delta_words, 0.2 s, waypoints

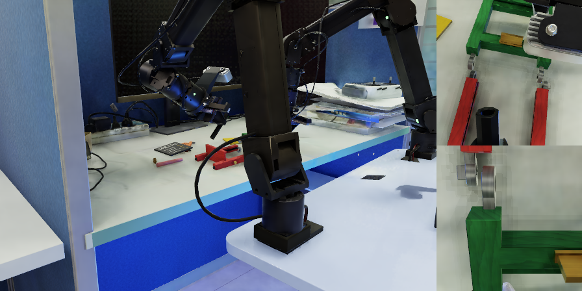R 159 227 898, -10 99 4, -57 -9 82, 13. L 5 162 833, 60 57 56, 69 -1 -73, 11. Camera 267, 0 26 97, 100 0 0

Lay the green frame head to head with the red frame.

R left 1 down 6 near 2 tipaway 0 close 13 L tipaway 0 close 11
